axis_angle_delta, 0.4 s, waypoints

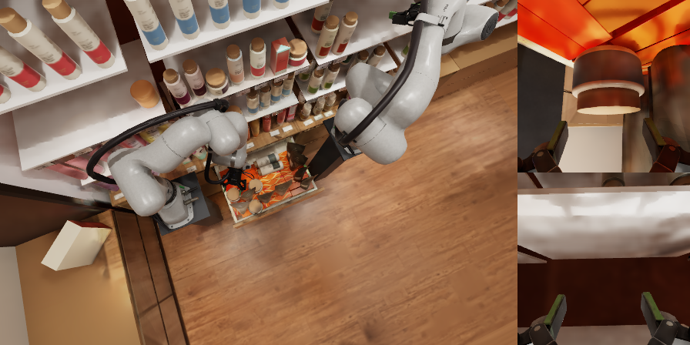R 246 -680 393, 85 0 -53, -1 100 -1, 91. L -45 214 -268, -62 45 -65, -58 -82 -1, 90. Camera -318 148 1120, 23 -9 -97, -38 -92 -1

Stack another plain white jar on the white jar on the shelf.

right position: 0.0 0.0 0.0
left position: -0.4 -0.1 -2.2; rotation: -0.38 0.81 0.44 0.9; gripper: 9.1
